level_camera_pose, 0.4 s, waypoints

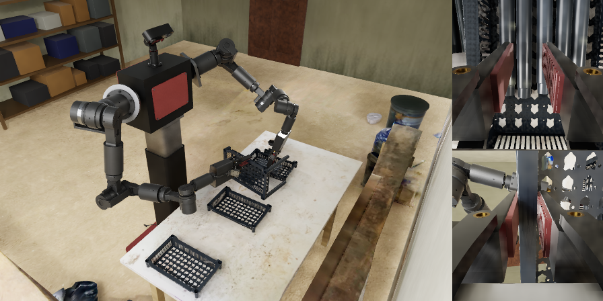R 98 913 1263, 70 12 71, -8 99 -9, 15. L 238 1110 1502, -23 96 13, 52 1 85, 26. Camera 1165, 0 56 83, 100 0 0
R524728566570512571492599491015 L560777626477596513552501585026

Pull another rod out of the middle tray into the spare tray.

R524728566569512571492599492000 L563756616477597500529507595044
